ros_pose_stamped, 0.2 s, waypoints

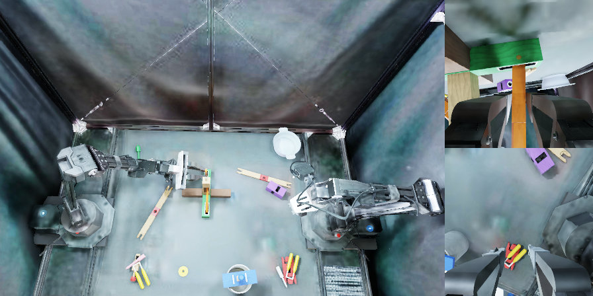R 0 -310 251, 0 14 -99, 36 -93 -13, 21. L 187 21 71, 7 -87 -48, 99 -1 15, 15. Camera -253 -18 1228, 43 -3 -90, 1 -100 3
right_pose: {position: {x: 0.0005, y: -0.3099, z: 0.2507}, orientation: {x: -0.981, y: -0.181, z: -0.012, w: 0.068}}
right_gripper: {position: 0.0211}
left_pose: {position: {x: 0.1875, y: 0.0209, z: 0.0707}, orientation: {x: 0.637, y: 0.578, z: -0.312, w: 0.403}}
left_gripper: {position: 0.0148}

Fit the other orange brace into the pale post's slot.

right_pose: {position: {x: 0.0006, y: -0.3099, z: 0.2506}, orientation: {x: -0.981, y: -0.181, z: -0.012, w: 0.068}}
right_gripper: {position: 0.0207}
left_pose: {position: {x: 0.1809, y: 0.0253, z: 0.0710}, orientation: {x: 0.645, y: 0.570, z: -0.290, w: 0.419}}
left_gripper: {position: 0.0000}
